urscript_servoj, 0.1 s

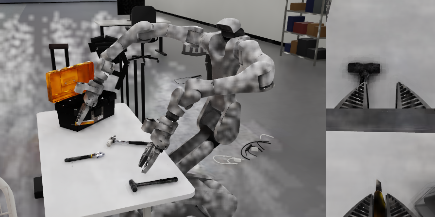R joints 21 -45 -130 -76 140 -29 -32, 454 -318 96, 48 -7 -87, -13 -99 1, 18. L joints 4 71 95 -110 -116 38 39, 343 257 71, 50 -9 -86, -16 -99 1, 44. Base. Camera 910 1471 824, -45 -82 -34, -88 48 0
servoj([0.3701, -0.7776, -2.2668, -1.3256, 2.4366, -0.5062, -0.5612]) # right
rq_move(218) # right
servoj([0.0691, 1.2369, 1.6582, -1.9211, -2.0319, 0.6585, 0.6848]) # left
rq_move(161) # left
set_base([0.000, 0.000, 0.0000])

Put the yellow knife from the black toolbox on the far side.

servoj([0.2896, -0.7632, -2.2015, -1.2825, 2.4196, -0.4978, -0.5763]) # right
rq_move(255) # right
servoj([0.0569, 1.2581, 1.6585, -1.9062, -2.0335, 0.7015, 0.6602]) # left
rq_move(158) # left
set_base([0.000, 0.000, -0.0001])
